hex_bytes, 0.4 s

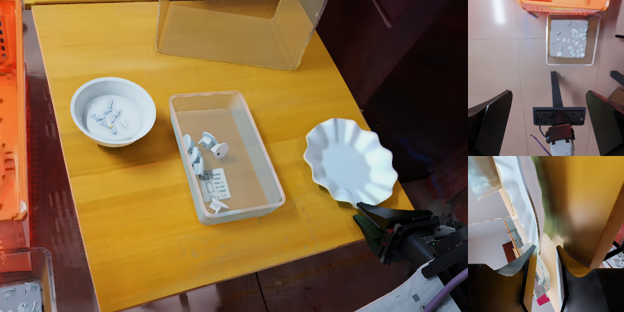R 445 681 373, -29 45 85, 10 89 -44, 22. L -340 394 178, -14 88 45, 95 0 31, 87. Camera 704, 24 81 53, 96 -29 0

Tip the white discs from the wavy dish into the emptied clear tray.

7F67A75A07F97F78109AB800800800800800800000
